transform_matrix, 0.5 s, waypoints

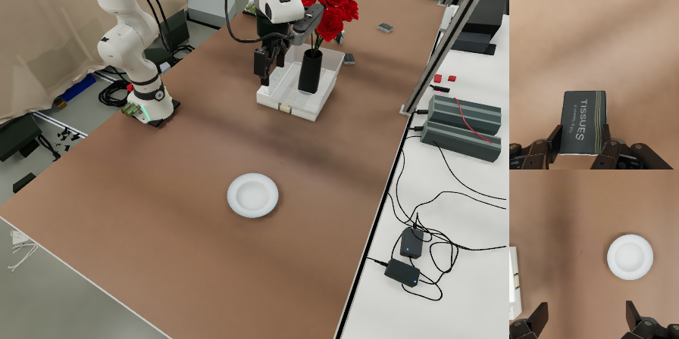R 586 -579 426, 3 -1 -100, 0 -100 1, 88. L 267 193 75, -7 40 -91, 89 -38 -23, 48. Camera 855 -1141 872, -30 50 -81, 87 49 -2
right matrix: 1.000 0.005 0.029 0.586 0.005 -1.000 -0.005 -0.579 0.029 0.006 -1.000 0.426; gripper: 0.088
left matrix: 0.443 0.894 -0.068 0.267 0.833 -0.383 0.398 0.193 0.330 -0.233 -0.915 0.075; gripper: 0.048

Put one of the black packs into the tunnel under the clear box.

left matrix: 0.867 0.496 -0.051 0.319 0.497 -0.852 0.162 0.181 0.037 -0.165 -0.986 0.067; gripper: 0.049
